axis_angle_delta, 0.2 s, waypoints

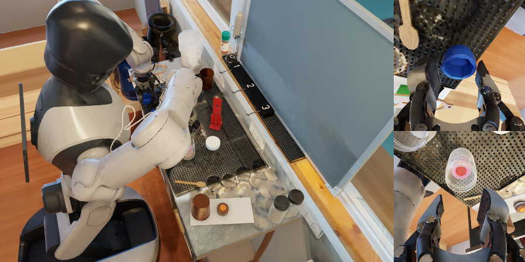R 327 -60 159, 1 1 -100, 71 -70 0, 51. L 249 296 42, 0 0 -100, -90 -43 0, 47. Camera 106 -749 1082, 22 58 -78, 93 -36 0

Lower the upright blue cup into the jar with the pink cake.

right position: -0.1 0.0 0.1; rotation: -0.47 0.86 -0.19 0.3; gripper: 5.0
left position: 0.0 0.0 0.0; rotation: 0.41 -0.88 0.25 0.1; gripper: 0.5
